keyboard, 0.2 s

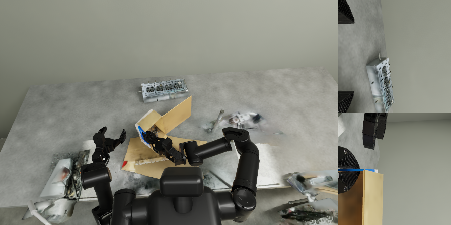R -171 983 511, -77 2 64, 64 -1 77, 3. L -346 991 556, 16 27 95, 99 0 -17, 105. Camera 1244, -2 83 55, 100 3 0

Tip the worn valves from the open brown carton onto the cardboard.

R> x3
